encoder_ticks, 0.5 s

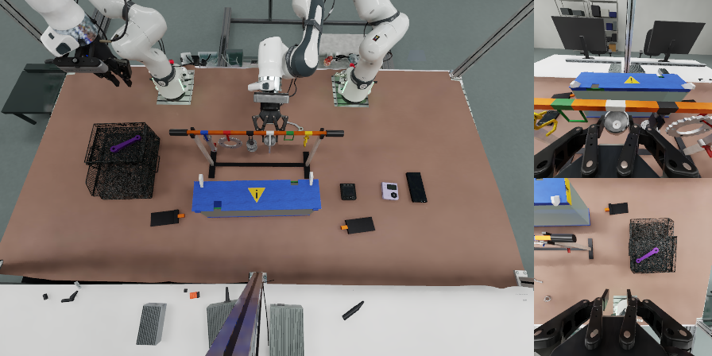R joints 55 -51 -29 -133 -23 86 34, 322 -480 438, 0 0 -100, -1 -100 0, 40. L joints 46 -54 -97 -128 -11 163 -63, 453 38 277, 82 1 -58, 1 -100 1, 50. Camera 868 27 1050, -31 0 -95, -1 100 0
2672,1462,1721,530,1791,3028,2431,40,2567,1437,941,595,1922,3901,1329,50

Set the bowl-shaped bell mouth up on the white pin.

2672,1462,1721,530,1791,3028,2431,40,2571,1437,934,593,1921,3907,1330,10
